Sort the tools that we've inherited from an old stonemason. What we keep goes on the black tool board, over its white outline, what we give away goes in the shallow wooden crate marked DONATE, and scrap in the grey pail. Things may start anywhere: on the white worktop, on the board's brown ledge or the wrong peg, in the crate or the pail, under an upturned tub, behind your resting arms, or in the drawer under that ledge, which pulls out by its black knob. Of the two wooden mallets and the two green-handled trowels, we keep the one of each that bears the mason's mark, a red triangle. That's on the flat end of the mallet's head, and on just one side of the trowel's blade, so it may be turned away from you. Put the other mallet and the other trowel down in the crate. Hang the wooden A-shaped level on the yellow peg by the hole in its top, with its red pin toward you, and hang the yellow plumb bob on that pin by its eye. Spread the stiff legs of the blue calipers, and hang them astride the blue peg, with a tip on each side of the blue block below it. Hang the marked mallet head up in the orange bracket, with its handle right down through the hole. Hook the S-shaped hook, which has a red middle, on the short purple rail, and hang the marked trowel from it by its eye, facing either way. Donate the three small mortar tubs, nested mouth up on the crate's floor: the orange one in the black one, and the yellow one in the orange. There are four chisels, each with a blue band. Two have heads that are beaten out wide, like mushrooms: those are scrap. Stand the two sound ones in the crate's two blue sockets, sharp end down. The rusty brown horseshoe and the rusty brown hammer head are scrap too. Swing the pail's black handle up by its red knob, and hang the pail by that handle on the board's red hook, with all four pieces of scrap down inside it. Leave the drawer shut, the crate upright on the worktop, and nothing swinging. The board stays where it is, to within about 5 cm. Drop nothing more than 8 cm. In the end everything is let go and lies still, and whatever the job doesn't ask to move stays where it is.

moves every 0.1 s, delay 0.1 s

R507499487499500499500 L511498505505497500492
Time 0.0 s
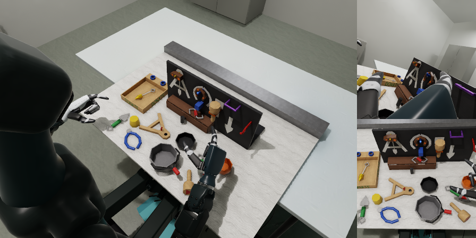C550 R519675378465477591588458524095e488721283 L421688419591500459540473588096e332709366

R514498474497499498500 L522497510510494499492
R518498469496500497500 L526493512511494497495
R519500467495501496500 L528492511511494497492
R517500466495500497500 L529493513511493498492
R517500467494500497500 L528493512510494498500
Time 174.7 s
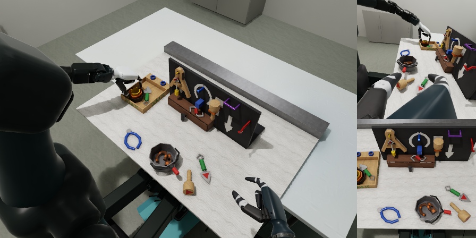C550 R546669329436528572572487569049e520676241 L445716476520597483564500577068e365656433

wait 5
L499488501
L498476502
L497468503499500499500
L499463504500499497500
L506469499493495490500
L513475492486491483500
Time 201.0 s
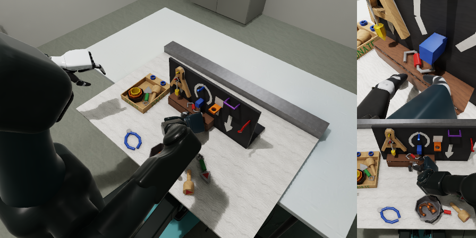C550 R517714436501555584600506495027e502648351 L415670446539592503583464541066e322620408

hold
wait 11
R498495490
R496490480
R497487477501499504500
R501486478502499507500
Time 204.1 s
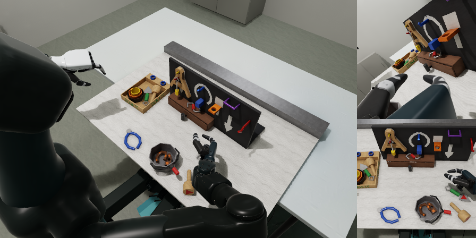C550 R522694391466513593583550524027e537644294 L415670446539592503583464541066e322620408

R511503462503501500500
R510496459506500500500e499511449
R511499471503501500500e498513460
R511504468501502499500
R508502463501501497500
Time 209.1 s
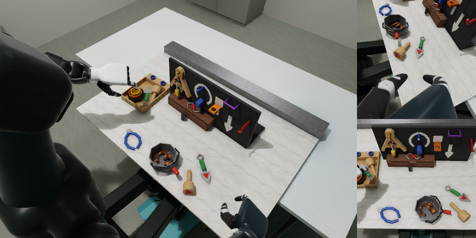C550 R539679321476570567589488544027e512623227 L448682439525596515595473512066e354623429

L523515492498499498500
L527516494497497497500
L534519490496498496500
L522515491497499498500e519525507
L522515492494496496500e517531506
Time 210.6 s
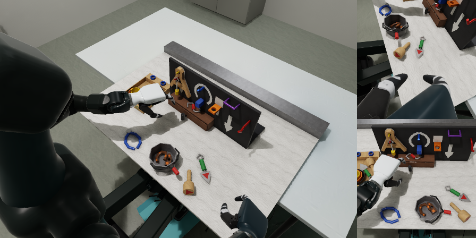C550 R539679321476570567589488544027e512623227 L488699429550586492575461554066e386687422

L521515492481488494500e533547454
L521516490481489495500
L521515491481489495500
L521513492482488495500e537525452
L520513493481487496500e539521449
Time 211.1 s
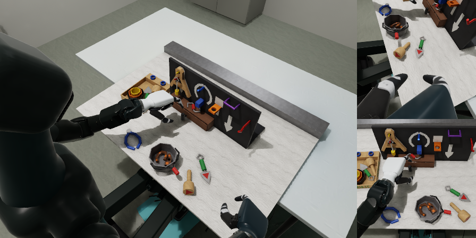C550 R539679321476570567589488544027e512623227 L498703427561577482559472576066e401704403

L520514491480488496500
L519512493482489497500
L517510496484489498500
L516509501488492498500
L517506503493496498500
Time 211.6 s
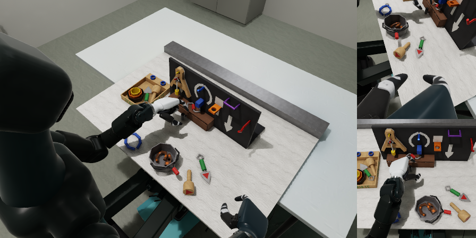C550 R539679321476570567589488544027e512623227 L506709426568569475541492591066e417709385

L511503504497498499500e518495485
L508502506e517495485
L509503502
L508504503
L507502505
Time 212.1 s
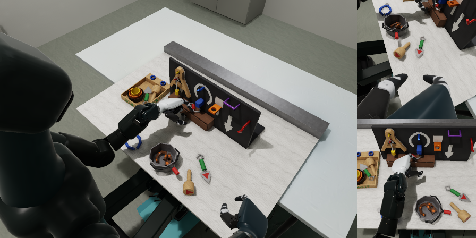C550 R539679321476570567589488544027e512623227 L510711428570567475538495592066e424707379

L506501505e510494496
L506501505e511494495
L507502504
L505501502
L502500501
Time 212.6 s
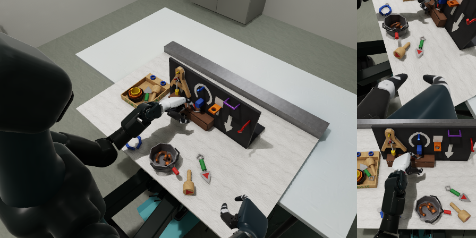C550 R539679321476570567589488544027e512623227 L513712431570567475538496592066e427705379

hold
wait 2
L504501502
L508501505
L510502506
L510501507
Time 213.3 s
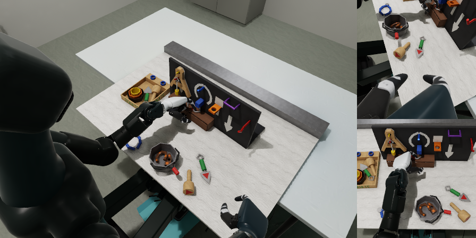C550 R539679321476570567589488544027e512623227 L515712432570567475538495592066e428703380

L506501504
L503503503
L501505502
L501508501
L500508501e502500496
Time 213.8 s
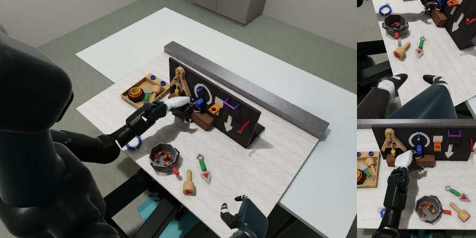C550 R539679321476570567589488544027e512623227 L518714433570567475538495592066e430701381

L498509500e501501495
L498508500
L500505498
L498505499
L498503499
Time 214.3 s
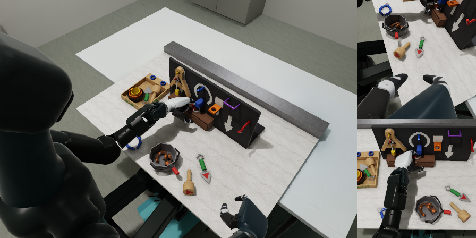C550 R539679321476570567589488544027e512623227 L518715434570567475538495592066e430702380

L499503500
L499504500
L498503500
L499503499
L499503500
L499503500
L499502500
L499502500
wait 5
L500502500500500500488
L500502500500500500488
L499503499499500501484
L499503499499500501490
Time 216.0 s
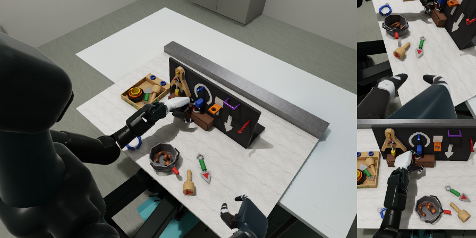C550 R539679321476570567589488544027e512623227 L518715434571566476538494592053e430702380

L500502498499501501495
L500503498
L500503498
L500502498
L500502498499500501490
L500502499499500500490
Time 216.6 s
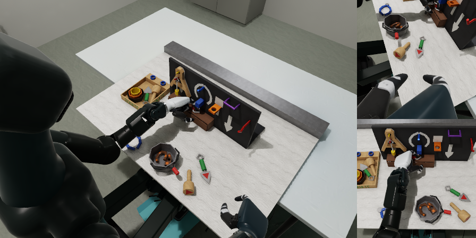C550 R539679321476570567589488544027e512623227 L517715434570567475538494592044e430702380

L500502499
L500502499
L500502499
L500502499
L500502499500500500493
L500502499500500500493
L500502499
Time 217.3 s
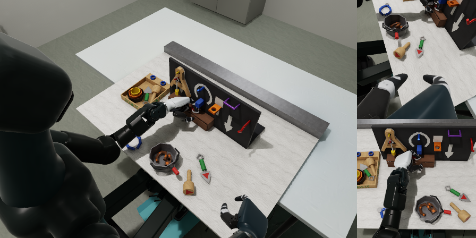C550 R539679321476570567589488544027e512623227 L517715435571566475538494592032e430702380

L500502499
L500502498
L500502498
L500502499
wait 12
L500501499500500501491
L500501499500500501491
hold
hold
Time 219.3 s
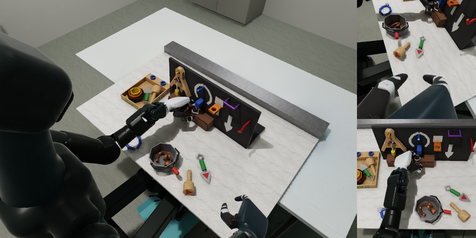C550 R539679321476570567589488544027e512623227 L517715435571566475538494592022e430702380

hold
hold
L500501499500500500491
L500501499500500500491
hold
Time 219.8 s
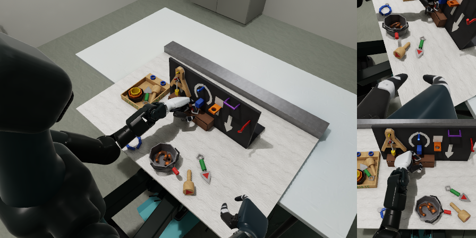C550 R539679321476570567589488544027e512623227 L517715434571566475538494592016e430702380

hold
hold
hold
L499500500500500501488
L499500500500500501488
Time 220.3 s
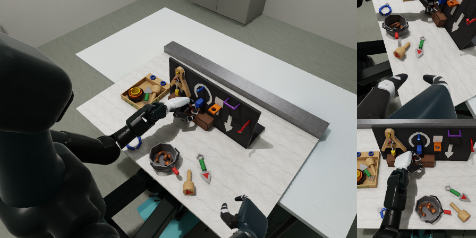C550 R539679321476570567589488544027e512623227 L517715434571566475538494592010e430702380

L500499501
hold
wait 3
L499496501
L499494500
L499492500
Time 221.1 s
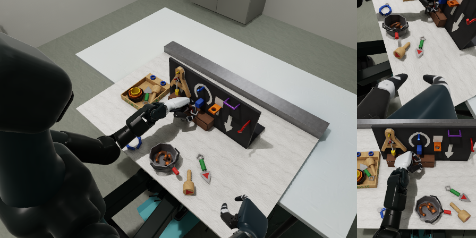C550 R539679321476570567589488544027e512623227 L517715434570567475538495592005e430702380

L499489500
L500489502
L501490503
L501490504502499498498
L501490504502499498498
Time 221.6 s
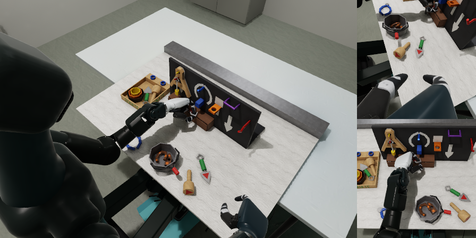C550 R539679321476570567589488544027e512623227 L517715433569568473539497592005e430702379

L501490504502499498498
L501490504502500498499
L502491504502500498499
L502492504
L502493503
L501495502
L501496501
L501496501
L501497501
L500498501
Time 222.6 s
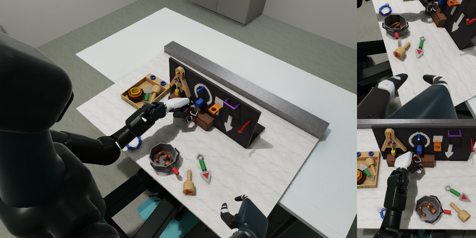C550 R539679321476570567589488544027e512623227 L517715433569567474538497592005e430702379

hold
hold
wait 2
L499497498
L499493496
L498492495
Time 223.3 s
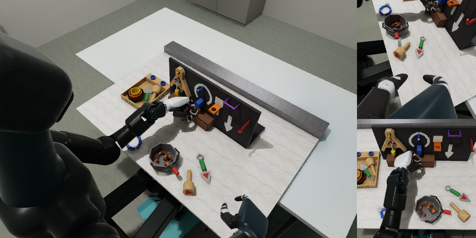C550 R539679321476570567589488544027e512623227 L517713433570567474538496592005e430702379

L497493495
L498496497
L500499498
L500502498
L500503498
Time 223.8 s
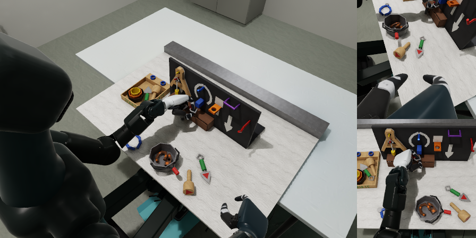C550 R539679321476570567589488544027e512623227 L516710433570567474538495592005e430702379

L500503498
L500503498
L500502498
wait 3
R495498507502495494500 L491499492
R489496513504489489500 L484497484
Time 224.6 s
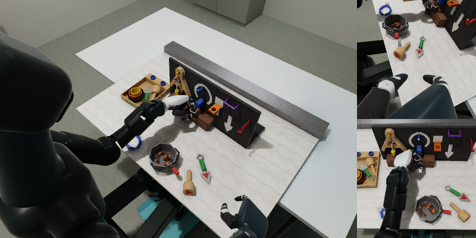C550 R539679321477570567588486545027e512623227 L515710432570567474538496592005e430702379

R483495517505486488500 L482495481500502499499
R481497517505485489500 L483496482499504498499
R481497518505485489500 L483492484499510498499
R481498517506485489500 L484488484500516497499
R480498517507486490500 L482484489503517497499
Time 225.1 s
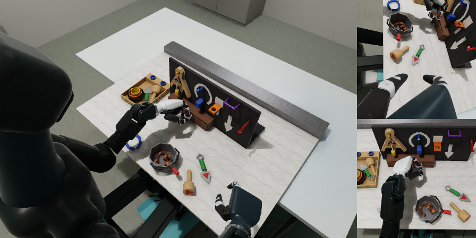C550 R533675328479570569570462561027e514625229 L509707422568565465548497588005e425707375

R480498517507486490500 L481484491504517498499
R480498517507486490500 L481483491504517499499
R479498517508485491500 L482482492506517500499e479498533
R479498517509486491500 L482480491507517500499e478495537
R481498517510487491500 L481480491508518501499
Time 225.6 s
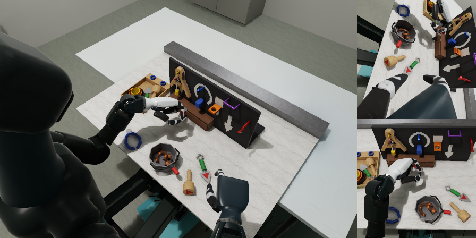C550 R525672336476565572544441568027e518628232 L501700414556565448573493568005e417708385

R481498517511487492500 L483478490508518500499
R481499517511487493500 L484477490509517500499
R481499516512488493500 L484476489508517500499e481481540
R480498516513488493500 L483475489508518500499e478477544
R480499516514489494500 L481477493510517501499
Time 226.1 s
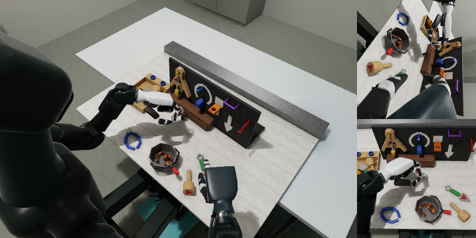C550 R517669344471554579519422560027e524634238 L492691406537571439591488540005e410703400

R481499516514489494500 L481477491509517501499
R481499516515490494500 L482474486508518501499e489471533
R482498516516491495500 L482473485507518500499e487466535
R481498516517492496500 L480473489508518501499
R481498516517493496500e509536520 L480473488507518501499
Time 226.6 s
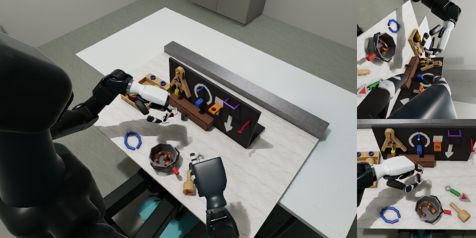C550 R508666350464536586498408539027e529643246 L483680399516577438599487509005e404691415

R480498516517494497500e507539520 L480472485505518501499
R481500515517495498500 L480472484504518501499e493461525
R487504510510497500500 L488480491503511500499e488465524
R487501511511498500500 L487481495504509501499
R485497512515498499500e498539517 L482477488502513502499
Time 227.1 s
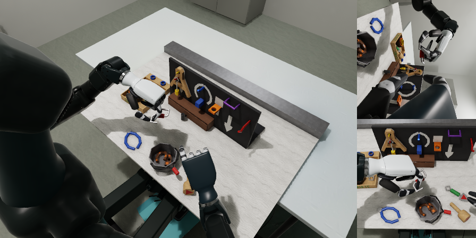C550 R501664356459517590489402513027e532658255 L474669391497580440598489481005e402677425

R487498510512498500500e496538512 L487481489502511501499e496471513
R486501511512499502500 L490482492501509500499e493470514
R484502513515500500500 L487484493501509501499
R481498517519501500500 L492487496501506500499
R480496519519501501500e482557530 L498493499e492481508
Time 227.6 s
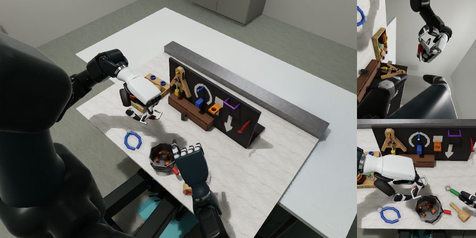C550 R496662361460496591483402489027e531672263 L467662385484580442593492464005e401667429

R481496522513501502500e480553529 L500497501e488481508
R485499523506501505500 L499498503
R487501519502499504500 L499497501
R490497516 L500497500
R492497514e487522514 L500498499e492487505
